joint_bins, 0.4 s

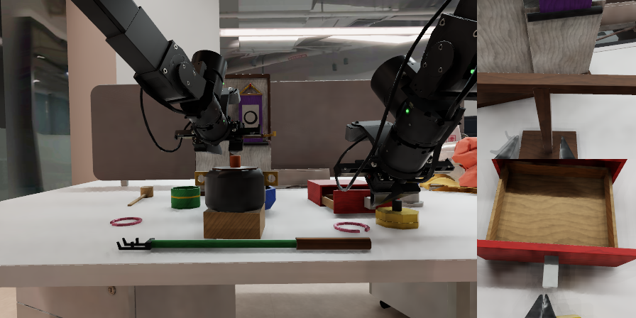R joints 12 107 53 11 6 5, 455 -221 33, 71 5 -70, 8 -100 0, 0. L joints -26 136 104 7 -15 -5, 607 30 117, 88 -20 -42, -22 -98 0, 28. Camera -32 -14 118, 100 3 -3, 3 -100 -2

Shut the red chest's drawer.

125 157 173 112 126 126 0 128 128 128 128 128 128 83
